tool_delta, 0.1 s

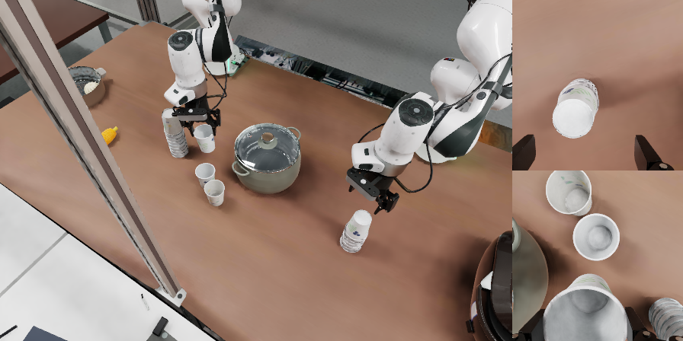R -188 890 844, 6 100 -4, -100 7 3, 73. L 305 848 535, -6 100 1, -63 -5 78, 89. Camera 1090, 0 80 61, 100 1 0

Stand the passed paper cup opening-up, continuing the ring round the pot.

R498514522492495500460 L500480537505495501501
